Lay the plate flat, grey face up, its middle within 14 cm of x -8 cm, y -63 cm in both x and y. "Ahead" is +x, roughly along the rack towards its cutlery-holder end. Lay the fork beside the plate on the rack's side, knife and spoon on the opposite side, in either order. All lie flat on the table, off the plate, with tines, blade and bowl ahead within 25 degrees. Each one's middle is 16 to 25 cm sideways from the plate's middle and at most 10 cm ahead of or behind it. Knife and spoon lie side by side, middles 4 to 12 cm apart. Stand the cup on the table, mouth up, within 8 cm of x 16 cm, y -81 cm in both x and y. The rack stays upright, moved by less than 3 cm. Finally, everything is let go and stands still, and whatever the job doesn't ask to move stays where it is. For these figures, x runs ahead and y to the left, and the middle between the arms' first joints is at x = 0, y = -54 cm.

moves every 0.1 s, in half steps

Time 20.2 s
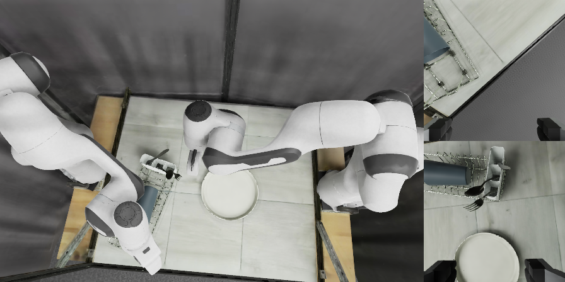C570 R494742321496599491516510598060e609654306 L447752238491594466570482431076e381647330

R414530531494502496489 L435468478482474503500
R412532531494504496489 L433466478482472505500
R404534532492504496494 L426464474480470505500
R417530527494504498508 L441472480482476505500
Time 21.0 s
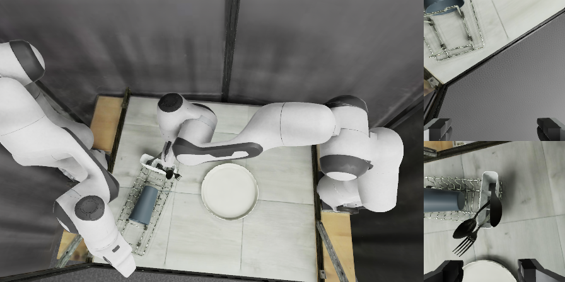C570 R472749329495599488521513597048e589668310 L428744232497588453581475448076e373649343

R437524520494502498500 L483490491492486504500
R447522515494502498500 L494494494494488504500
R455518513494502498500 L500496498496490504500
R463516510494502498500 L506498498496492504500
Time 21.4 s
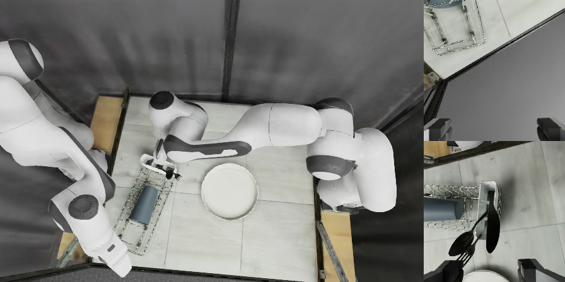C570 R466752331495599487523514596048e583673311 L426743231498587451583475450076e372649344

R466514508494502498500 L506498498496492504500
R470512508494502498500 L506498498496494504500
R470512506 L506500496496494504500
R470512506 L506500498498494502500
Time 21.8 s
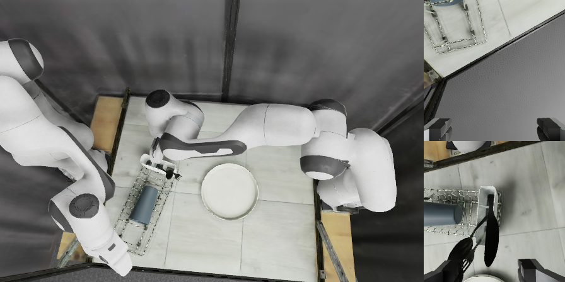C570 R463752333495599486523515596048e580677312 L426743231498587450584475452076e372649344

R474512504 L506500498
R480512503 L504502498
R486510501
R490508501
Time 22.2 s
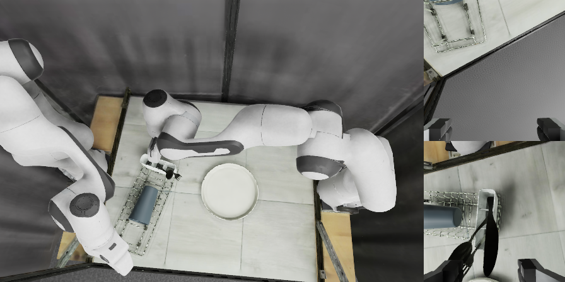C570 R461753333495599486523515596048e579679313 L426743231498586450585475453076e372649344

R492506498
R492506498
R494506498
R494506500
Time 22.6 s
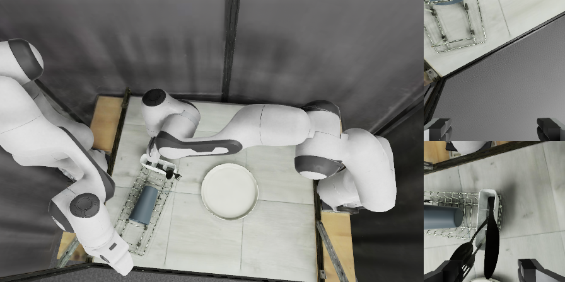C570 R460754333495599485523516596048e578680313 L427743231498587450585475454076e372649344

R496504500
hold
hold
R502498498
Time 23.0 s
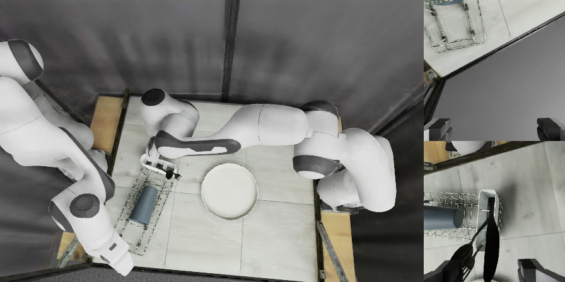C570 R460754333495599484523517596048e577681314 L426743231498587450585475453076e372649344

R502498498
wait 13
R500520498
R496542494502498500500
R492564492
R485580491
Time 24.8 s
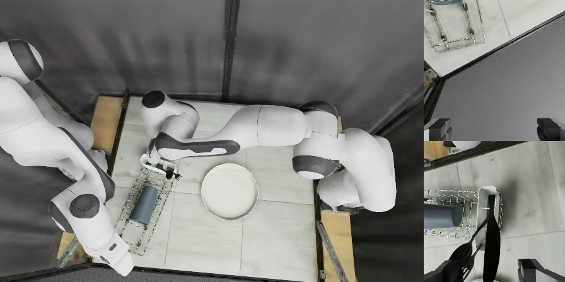C570 R460757332497599483524517596048e577681314 L427743231498587450585475454076e372649344

R481586491504498504500
R480584493504498504500
R484560495504498504500
R486536499504498504500
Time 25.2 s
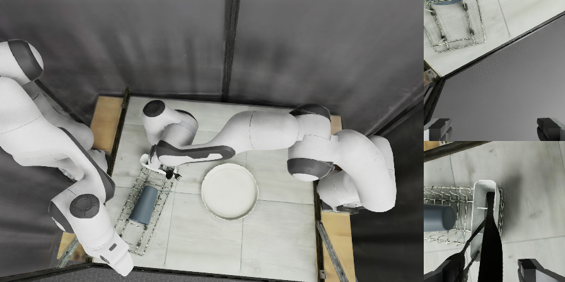C570 R459768331497599484524516596048e574685313 L427743231498587450585475454076e372649344

R486516501502498506500
R488506503502498506500
R488504503502498506460
R492502502502498504460
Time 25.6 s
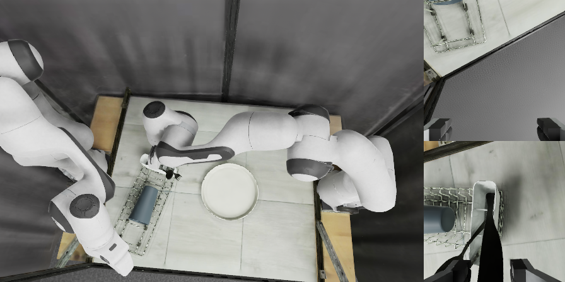C570 R459769331496599484524516596027e574686313 L427743231498587450585475454076e372649344

R494502502502498504466
R498502502502498502479
R498500502502498502479
R500498502502498502479
hold
R502496502
R512480501
R520462501
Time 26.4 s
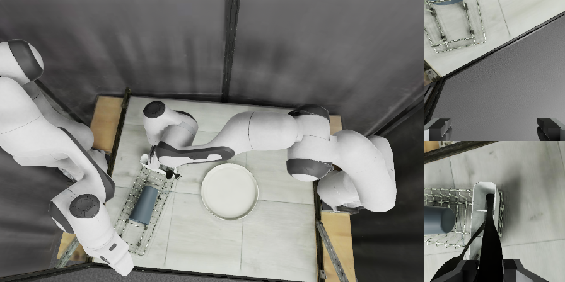C570 R459769331496599485524516596021e574686313 L427743231498587450585475454076e372649344

R534432502
R546408501
R558386502
R568376502
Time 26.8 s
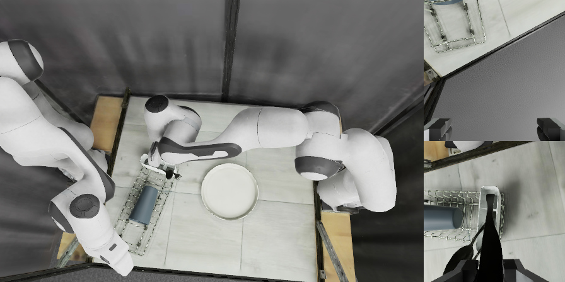C570 R460759331493599484523517596021e578680313 L427743231498587450585475453076e372649344

R568386504
R564402504
R550440505
R538472506
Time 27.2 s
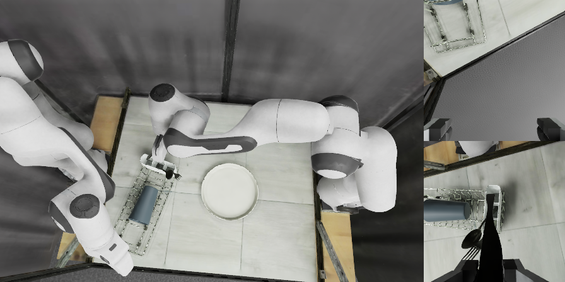C570 R467742330493598484523517596021e586670312 L427743231498587450585475453076e372649344

R528496506504500496490
R520506507504500494490
R516506507
R512500507
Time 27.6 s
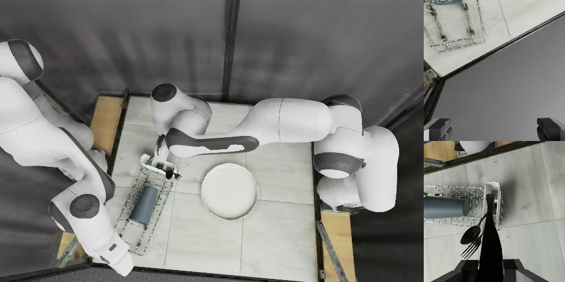C570 R469743331494599484523516596021e587669312 L427743231498587450585475453076e372649344

R510496505
R508494502
R506494500
R504496498
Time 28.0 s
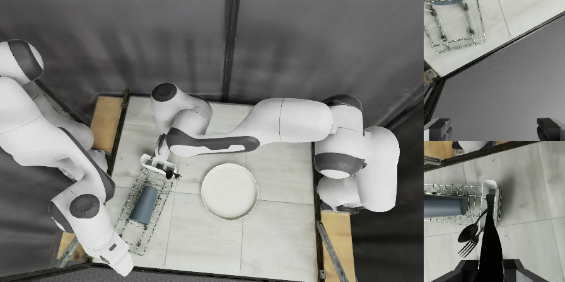C570 R470742331495599485523515596021e587669311 L427743231498587450585475453076e372649344

hold
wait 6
R517494517496492506490
R536488532495484510490
R557480549491474517490
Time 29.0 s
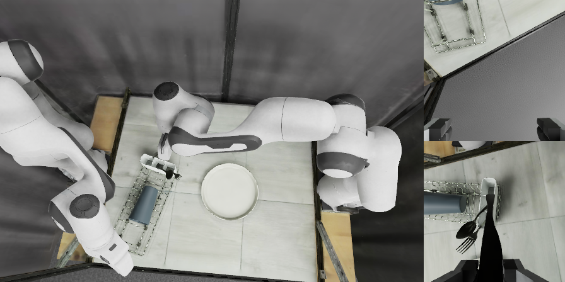C570 R472742333496599485520515597021e589667312 L427743231498587450585475453076e372649344

R572474560487470523490
R574474558485470525490
R583482549484466527490
R586490537484462529490
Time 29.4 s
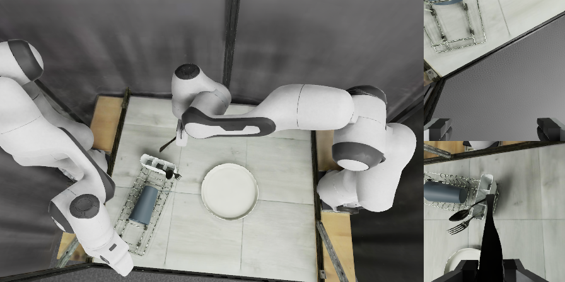C570 R483738343490597479504522598021e598661314 L427743231498587450585475453076e372649344

R573496522486468527490
R575510511486466527490
R578518503486464529490
R564520498490468527490
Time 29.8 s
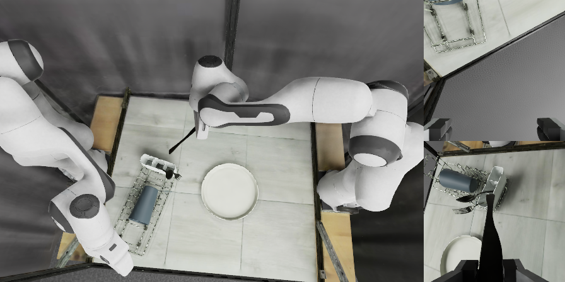C570 R495740347485594470486528595021e607656315 L427743231498587450585475453076e372649344

R566530490490470527490
R565536482490468529490
R561536480490470529490
R563542478490470529490
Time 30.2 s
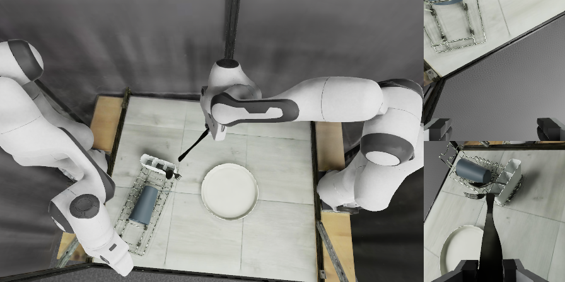C570 R505746345481590462470532590021e613653315 L427743231498587450585475453076e372649344

R567546478490468529490
R563544478492470529490
R565546478492470529490
R565546476492470529490
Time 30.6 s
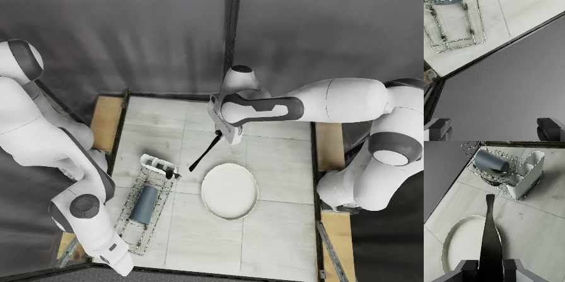C570 R514753342479586454455533583021e617652314 L427743231498587450585475453076e372649344

R561544478492472529490
R563546478492472529490
R565546480492470531490
R561544482492472529490
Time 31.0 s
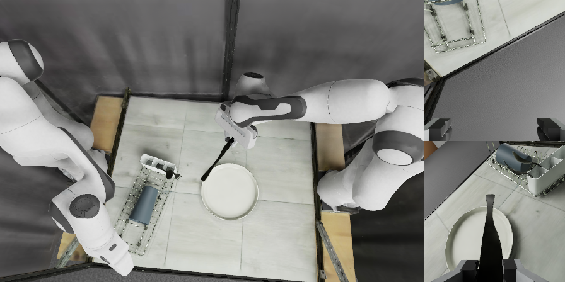C570 R526762338478581445439532572021e619651314 L427743231498587450585475453076e372649344

R561544480492470529490
R563544480490470529490
R559540480490470527490
R561542482488470529490
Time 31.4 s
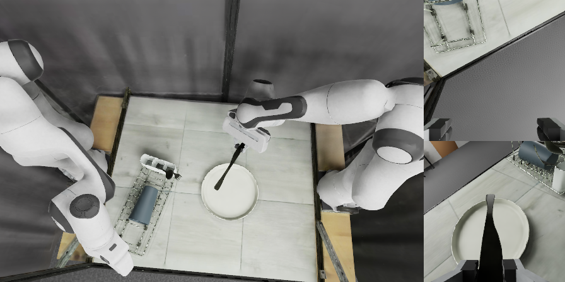C570 R536770334479576439426528560021e620651315 L427743231498587450585475453076e372649344

R563544482488470529490
R559544484488472527490
R559550486486472527490
R559554486486470529490
